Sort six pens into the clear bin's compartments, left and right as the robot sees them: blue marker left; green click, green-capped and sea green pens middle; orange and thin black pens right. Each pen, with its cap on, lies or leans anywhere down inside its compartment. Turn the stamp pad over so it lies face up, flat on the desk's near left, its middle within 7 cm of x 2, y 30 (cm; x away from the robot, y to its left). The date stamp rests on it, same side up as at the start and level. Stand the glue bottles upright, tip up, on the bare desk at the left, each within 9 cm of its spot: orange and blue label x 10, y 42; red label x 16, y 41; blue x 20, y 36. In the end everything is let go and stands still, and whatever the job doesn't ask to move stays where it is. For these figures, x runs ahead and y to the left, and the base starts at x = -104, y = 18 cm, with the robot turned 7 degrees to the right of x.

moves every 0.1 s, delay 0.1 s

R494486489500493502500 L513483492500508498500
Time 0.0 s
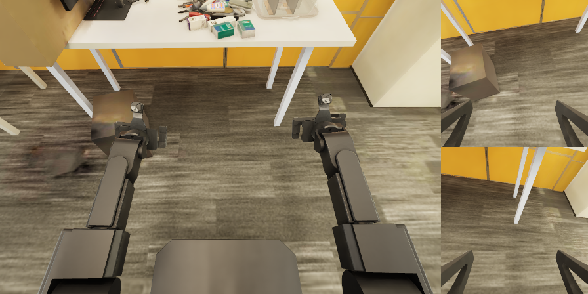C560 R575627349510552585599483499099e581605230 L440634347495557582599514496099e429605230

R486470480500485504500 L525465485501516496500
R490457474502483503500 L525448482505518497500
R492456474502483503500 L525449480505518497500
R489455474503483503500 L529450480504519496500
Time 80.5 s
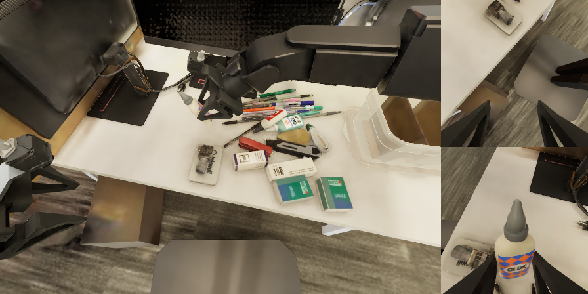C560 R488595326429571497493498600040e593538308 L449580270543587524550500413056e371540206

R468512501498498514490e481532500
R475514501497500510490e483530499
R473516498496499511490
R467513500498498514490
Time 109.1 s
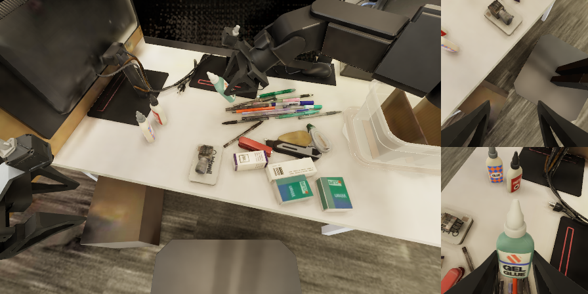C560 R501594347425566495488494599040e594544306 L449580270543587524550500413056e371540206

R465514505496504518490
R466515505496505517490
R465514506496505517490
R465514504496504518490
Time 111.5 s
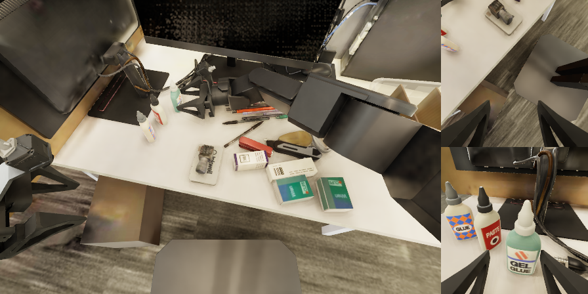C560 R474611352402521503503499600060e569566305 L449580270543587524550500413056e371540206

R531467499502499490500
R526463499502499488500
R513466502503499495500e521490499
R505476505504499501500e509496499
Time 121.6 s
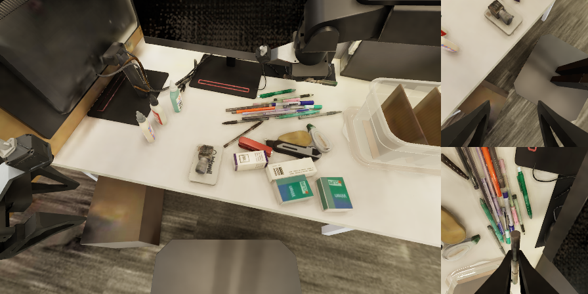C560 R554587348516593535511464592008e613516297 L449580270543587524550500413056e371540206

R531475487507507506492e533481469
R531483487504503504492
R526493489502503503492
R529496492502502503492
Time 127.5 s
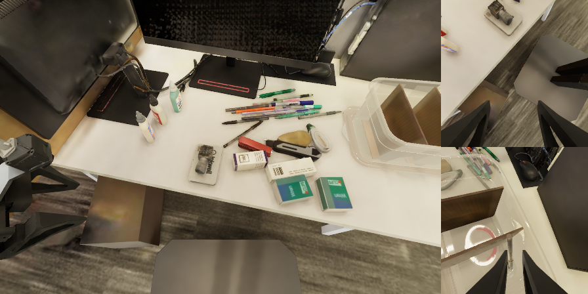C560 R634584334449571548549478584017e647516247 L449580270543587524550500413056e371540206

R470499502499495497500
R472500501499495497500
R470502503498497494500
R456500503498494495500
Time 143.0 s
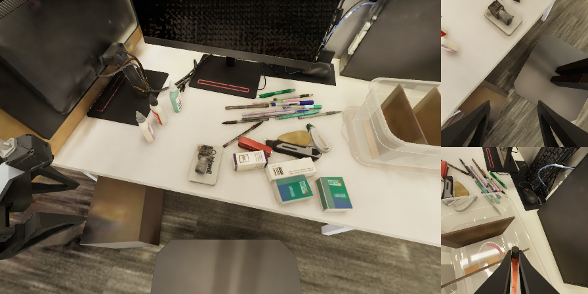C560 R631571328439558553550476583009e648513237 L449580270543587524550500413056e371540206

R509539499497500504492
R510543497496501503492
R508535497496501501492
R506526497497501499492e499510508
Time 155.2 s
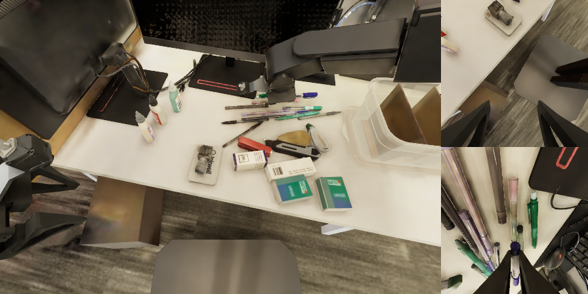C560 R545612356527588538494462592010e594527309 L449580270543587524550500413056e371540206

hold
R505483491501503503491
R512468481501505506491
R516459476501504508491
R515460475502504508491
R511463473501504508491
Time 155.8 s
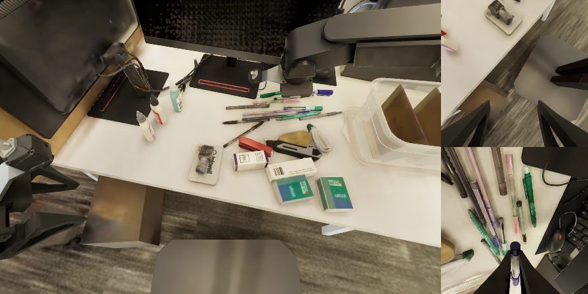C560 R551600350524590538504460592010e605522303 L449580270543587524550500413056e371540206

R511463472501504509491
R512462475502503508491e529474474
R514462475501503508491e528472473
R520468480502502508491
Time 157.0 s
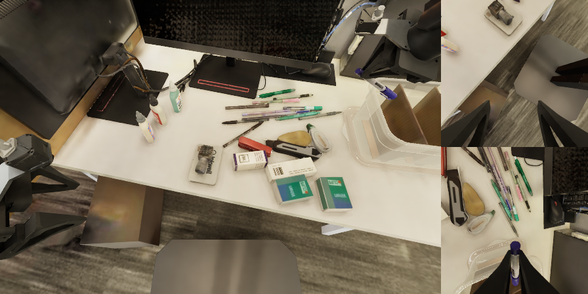C560 R576570332481589542530465589009e640510262 L449580270543587524550500413056e371540206

R527502501501504516491
R524505501501503518491
R525511499499503516491
R525512500499503514491
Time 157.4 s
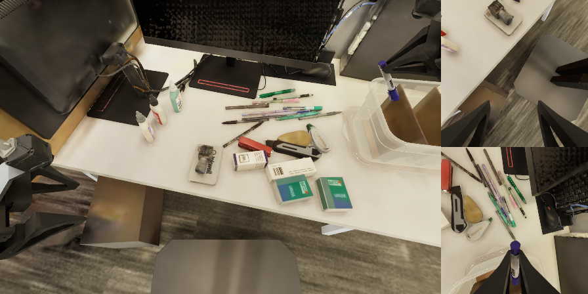C560 R583569332459579545538470587009e645512250 L449580270543587524550500413056e371540206

R522510500500503515491
R524511500500503515491
R525515499499503515491
R525518500499504515491
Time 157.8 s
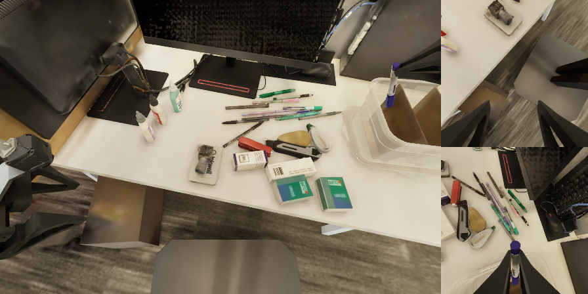C560 R588569331442567546543477587009e647513245 L449580270543587524550500413056e371540206

R522524500499503510491
R520528499498503506491
R515536497497502505491
R513540497497501504491
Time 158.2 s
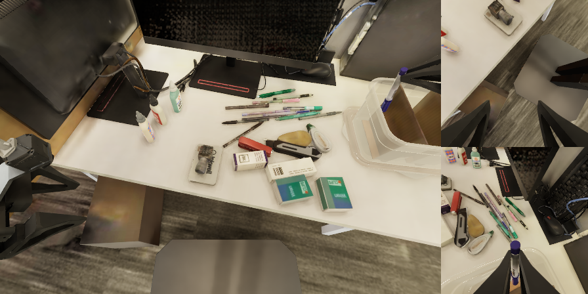C560 R593574332433555549548482586009e647515244 L449580270543587524550500413056e371540206

R510536497496502502491
R505527499496501500491
R501520499
R502520499
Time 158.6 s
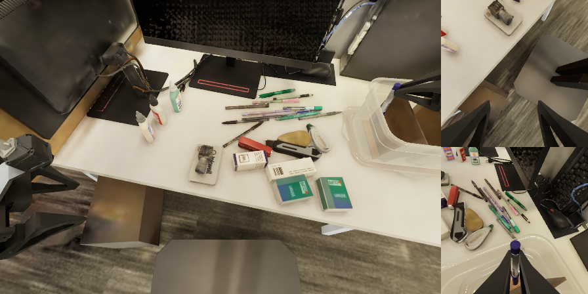C560 R596582332431553549549485586009e647517246 L449580270543587524550500413056e371540206

R501521497
R501517498498500499514
R501513497497500499509
R501511498498500499507
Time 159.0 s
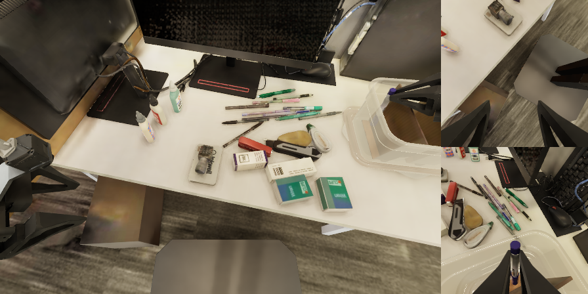C560 R597585331431553549549485586014e647518247 L449580270543587524550500413056e371540206

R501510499
R501510498
R500510497
R504497496
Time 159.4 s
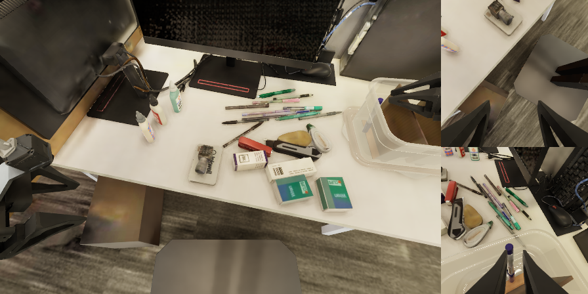C560 R597586331431554549549485586018e647518247 L449580270543587524550500413056e371540206

R507483494
R507482499
R506484503503502501500
R500492502
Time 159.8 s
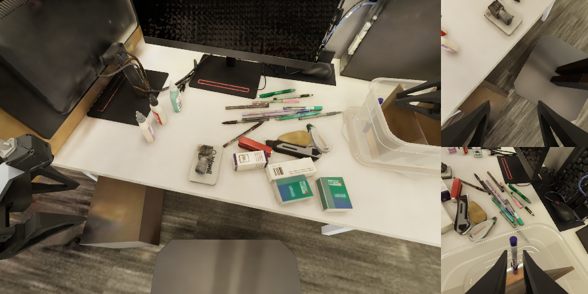C560 R599585329432556547549487586018e647517245 L449580270543587524550500413056e371540206

R500493503
R500493502
R500493503
R500494502
R500496501
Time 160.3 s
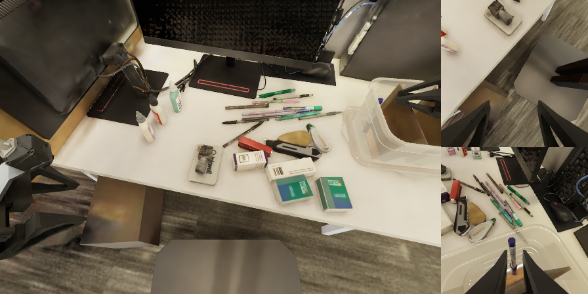C560 R599584330432555548549487586018e647517245 L449580270543587524550500413056e371540206

R500498500
hold
hold
hold
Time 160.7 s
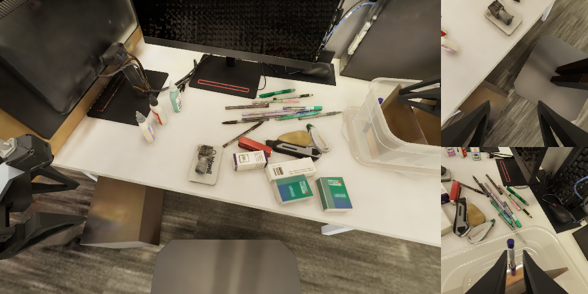C560 R599583330432555548549487586018e647516246 L449580270543587524550500413056e371540206

hold
R489501505498498492500
R477501509496496485500
R463497513497493485500
R458499513496492485500
R462502511496493485500
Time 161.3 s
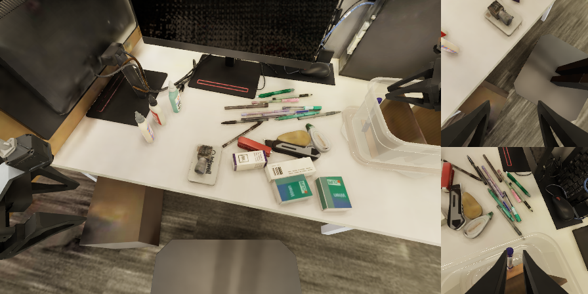C560 R591585334446574541543482589018e645516252 L449580270543587524549500413056e371540206

R464504512496493484500
R465508510495493484500
R465511510495493484500
R468516508495494483500
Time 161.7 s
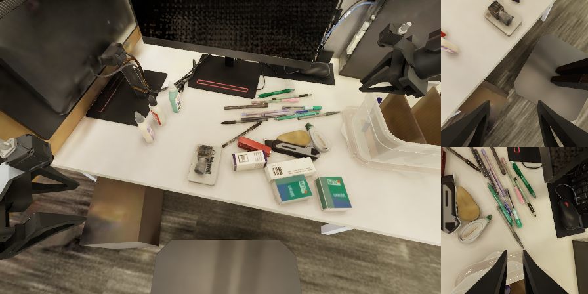C560 R581586339462586534533478592018e640515264 L449580270543587524550500413056e371540206

R470518509495494483500e475506542
R470519508494493483500e471507543
R469520510494494484500
R473525510494496483500
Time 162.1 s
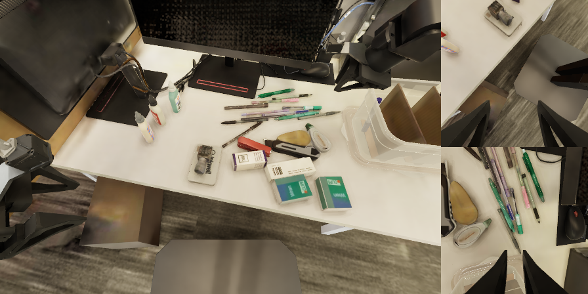C560 R569590343485595526519477595018e628515282 L449580270543587524550500413056e371540206

R475526509494496482500
R476525509493496483500
R475524510494496483500
R477524512494496482500
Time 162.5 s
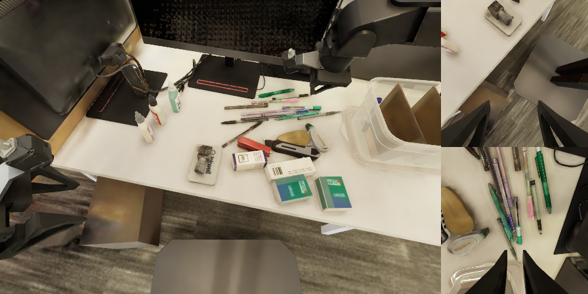C560 R560596347506598520509480598018e614516296 L449580270543587524550500413056e371540206

R476525510494496482500
R481529510496497485500
R487532506496498489500
R496528503496500492500
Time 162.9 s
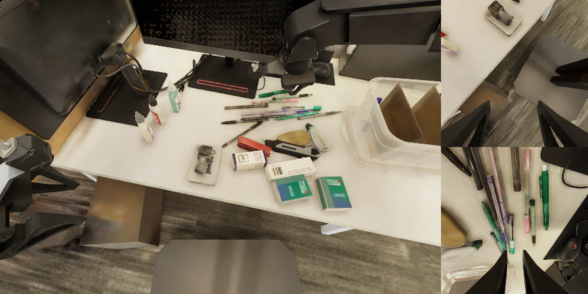C560 R549604351526595515499485599018e595518308 L449580270543587524550500413056e371540205

R500524502497501495500
R502521502e487508505
R501522499
R502519498
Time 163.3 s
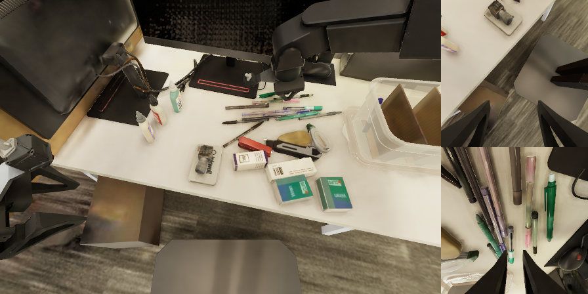C560 R550610352530595513500487599018e590521310 L449580270543587524550500413056e371540206

R500517498
R500517498
R499517498
R500518498
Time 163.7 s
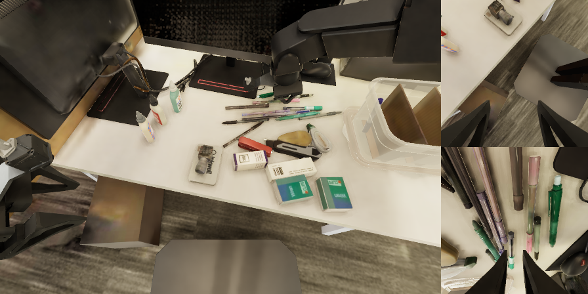C560 R550612353530595513500487599018e588523311 L449580270543587524550500413056e371540206

R500515497
R500512497
R500510497
R500509497
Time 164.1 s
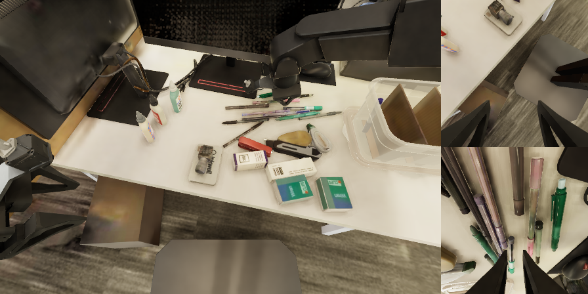C560 R550614353530595513500487599018e588524311 L449580270543587524550500413056e371540206

R500509497
R500509497
R499508497
R500504499
hold
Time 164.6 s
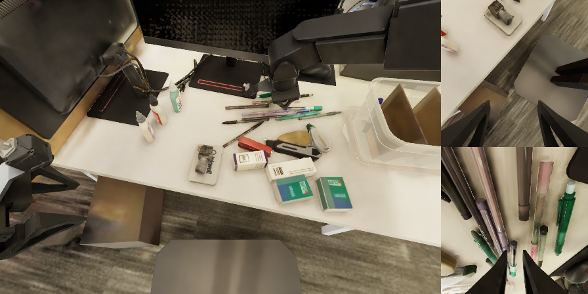C560 R550616352531594512499488599018e587525311 L449580270543587524550500413056e371540206

hold
hold
hold
R493500500500501500482
R485500501501502500482
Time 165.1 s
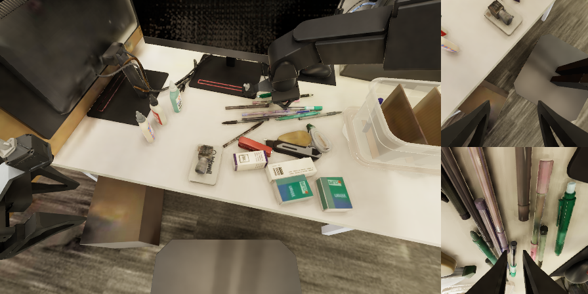C560 R550616353531594512500487599012e586525312 L449580270543587524550500413056e371540206

R486505500500501501495
R493510498
R501511499
R502508501
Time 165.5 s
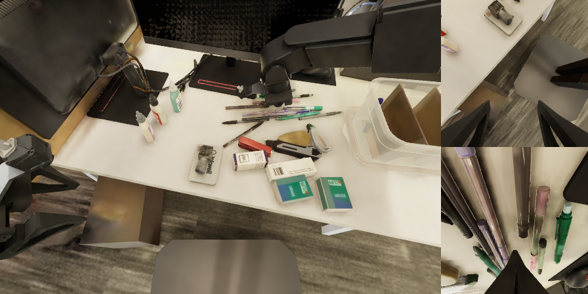C560 R546619352531594512501487599000e583527312 L449580270543587524550500413056e371540206

R500502500
R499498498
R498498498500500500517
R498498498500500500517
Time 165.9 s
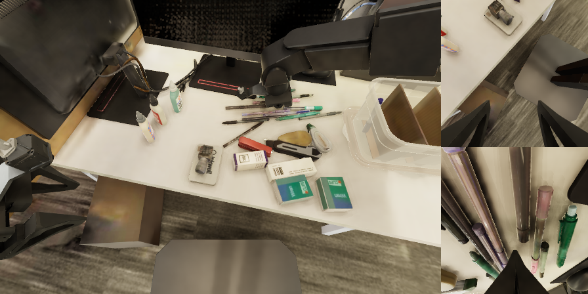C560 R547620353531594512502487599001e583528312 L449580270543587524550500413056e371540206

R499499498500500500514
R498499498
R498499498
R498499498
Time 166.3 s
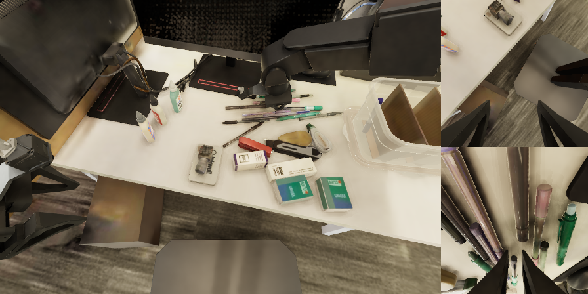C560 R547620353532594512502486599016e583528312 L449580270543587524550500413056e371540206

R498499498
R504499500
R510499501
R514498502
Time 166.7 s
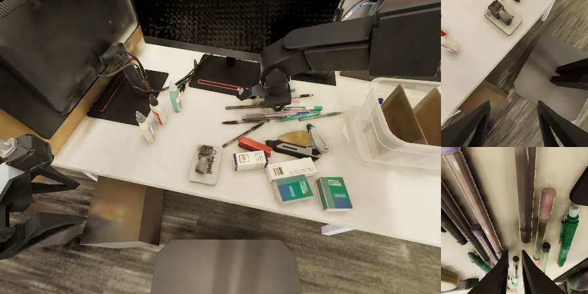C560 R546620352531594512501487599016e584528312 L449580270543587524550500413056e371540206

R520498503
R520498503
R518498502
R510498503e510502497
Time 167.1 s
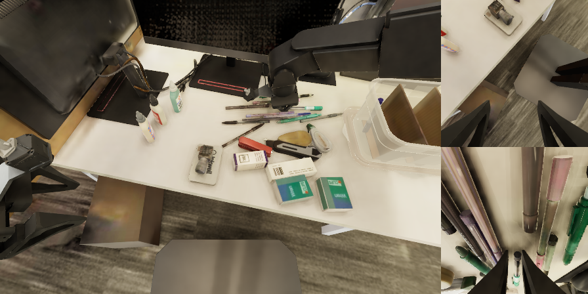C560 R551621352531594511501488599016e587528311 L449580270543587524550500413056e371540206

R507498503e506503498
R502500504
R502504501
R502506500
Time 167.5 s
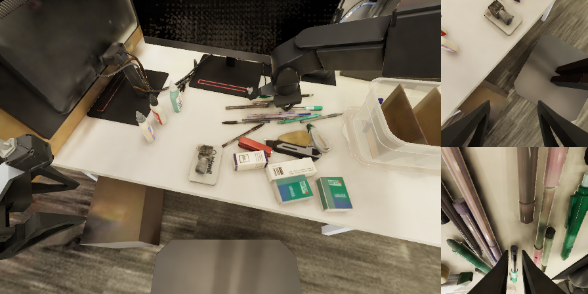C560 R553620353532594512501487599016e588528311 L449580270543587524550500413056e371540206

R503506500
R504505501500501500484
R504504501500501500484
R504503501500501500492
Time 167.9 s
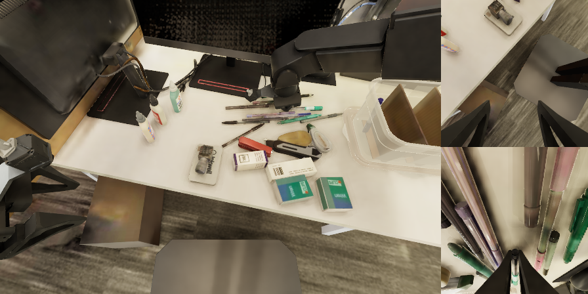C560 R553621352531594512500487599008e588529311 L449580270543587524550500413056e371540206

R503503501500501500492
R503503501500501500492
R503499502
R503495503
R501490503
R501485505
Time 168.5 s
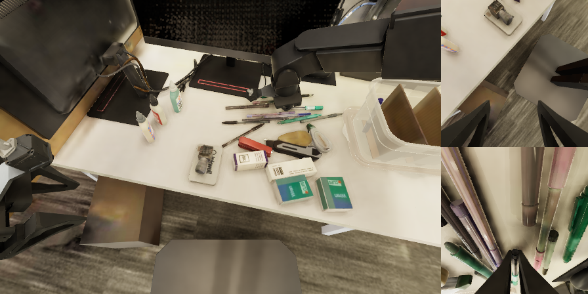C560 R553621352532594512500487599008e588528311 L449580270543587524550500413056e371540206

R500477506
R501469508
R500474509
R499485506
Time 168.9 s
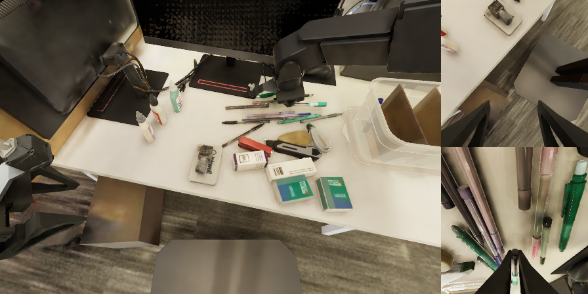C560 R553614354532594511501487599008e589526311 L449580270543587524550500413056e371540206

R499494501
R499494501
R500494501
R500494502
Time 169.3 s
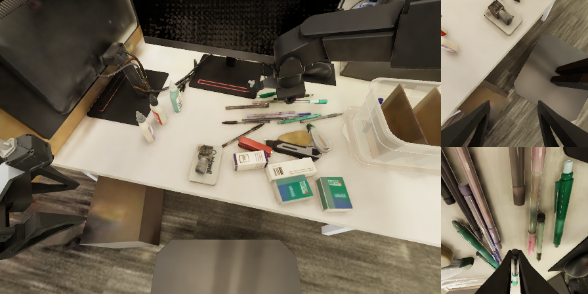C560 R553614353532594511501488599008e590525311 L449580270543587524550500413056e371540206

R500495503
R499497502
hold
hold
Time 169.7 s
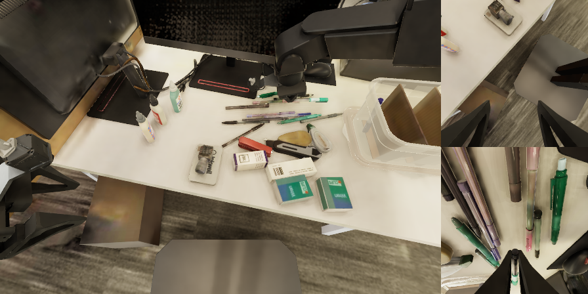C560 R553613354532594512501487599008e591523310 L449580270543587524550500413056e371540206

hold
R503481495505502504492
R507463489511505507492
R511451484513504508492
R508453481512502508492
R503457479512501508492
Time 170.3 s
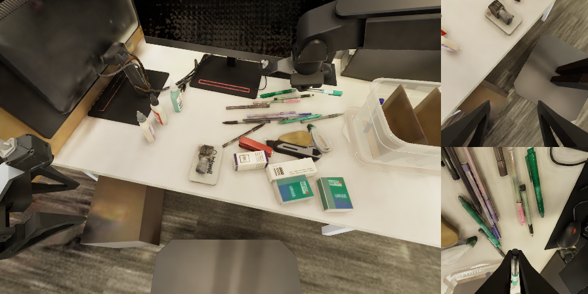C560 R557598351525594524512473596008e604516303 L449580270543587524549500413056e371540206

R504456481513502508492e532477474
R510460482511502508492e531478471
R516463483510501507492
R526480486505501507492
